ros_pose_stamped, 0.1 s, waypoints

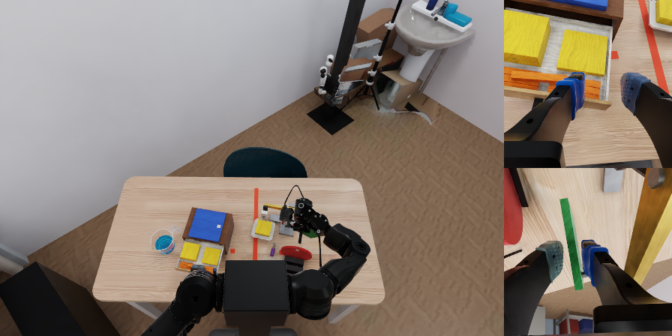R 311 -189 175, 11 -22 -97, 97 -20 16, 19. L 144 168 154, 83 -12 -55, -7 -99 12, 33. Camera -180 -2 1279, 57 1 -82, 1 -100 -1
right_pose: {position: {x: 0.3110, y: -0.1890, z: 0.1752}, orientation: {x: 0.775, y: 0.619, z: -0.024, w: 0.122}}
right_gripper: {position: 0.0186}
left_pose: {position: {x: 0.1442, y: 0.1684, z: 0.1539}, orientation: {x: 0.879, y: -0.003, z: 0.472, w: 0.067}}
left_gripper: {position: 0.0331}

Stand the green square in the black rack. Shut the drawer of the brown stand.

right_pose: {position: {x: 0.3114, y: -0.1890, z: 0.1757}, orientation: {x: 0.775, y: 0.619, z: -0.025, w: 0.124}}
right_gripper: {position: 0.0195}
left_pose: {position: {x: 0.1263, y: 0.1863, z: 0.1463}, orientation: {x: 0.886, y: -0.010, z: 0.460, w: 0.063}}
left_gripper: {position: 0.0324}
